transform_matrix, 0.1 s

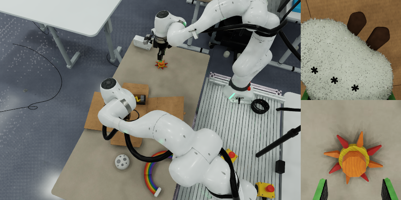R 549 -384 81, 0 0 -100, 3 -100 0, 64. L 644 134 74, 0 0 -100, -100 -8 0, 74. Camera 305 570 1169, 16 -48 -86, -95 -32 0
right matrix: 1.000 0.027 -0.004 0.549 0.027 -1.000 -0.001 -0.384 -0.004 0.001 -1.000 0.081; gripper: 0.064
left matrix: 0.081 -0.997 0.004 0.644 -0.997 -0.081 0.000 0.134 0.000 -0.004 -1.000 0.074; gripper: 0.074

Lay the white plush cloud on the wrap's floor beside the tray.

right matrix: 1.000 0.026 -0.004 0.549 0.026 -1.000 0.000 -0.384 -0.004 0.000 -1.000 0.081; gripper: 0.065
left matrix: 0.099 -0.995 -0.004 0.641 -0.995 -0.099 -0.002 0.113 0.002 0.004 -1.000 0.074; gripper: 0.034
